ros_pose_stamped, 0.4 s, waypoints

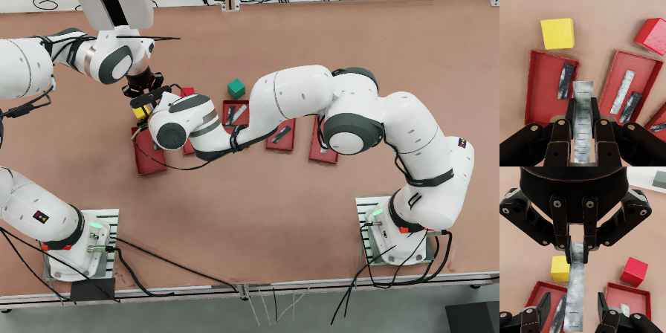R 345 251 181, 64 30 -71, 42 -91 0, 57. L 404 277 187, 0 0 -100, 42 -91 0, 19. Camera -308 -25 1214, 40 -2 -92, -5 -100 0
right_pose: {position: {x: 0.3451, y: 0.2511, z: 0.1808}, orientation: {x: -0.903, y: -0.200, z: -0.372, w: 0.085}}
right_gripper: {position: 0.0572}
left_pose: {position: {x: 0.4044, y: 0.2772, z: 0.1869}, orientation: {x: -0.976, y: -0.216, z: -0.001, w: 0.001}}
left_gripper: {position: 0.0189}

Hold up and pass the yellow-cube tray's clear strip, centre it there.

right_pose: {position: {x: 0.3451, y: 0.2494, z: 0.1823}, orientation: {x: -0.904, y: -0.201, z: -0.368, w: 0.084}}
right_gripper: {position: 0.0176}
left_pose: {position: {x: 0.4052, y: 0.2769, z: 0.1867}, orientation: {x: -0.977, y: -0.214, z: -0.002, w: 0.000}}
left_gripper: {position: 0.0000}
